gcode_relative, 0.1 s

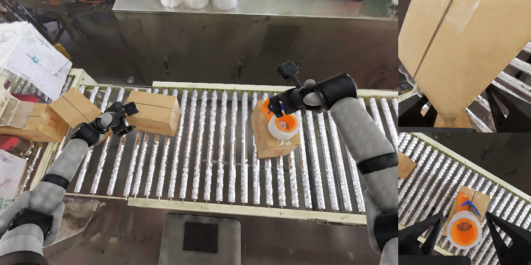R 570 -273 258, 39 21 -90, 49 -87 1, 88. L 564 312 100, 47 -25 -84, -82 -47 -32, 80. Camera 200 -41 848, 39 6 -92, 6 -100 -4

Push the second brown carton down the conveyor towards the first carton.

T1 G91 G1 X0.0 Y0.0 Z0.0 A0.0 B0.0 C0.0 S89.6
T2 G91 G1 X2.4 Y-13.4 Z0.6 A-0.7 B1.1 C-1.4 S80.3
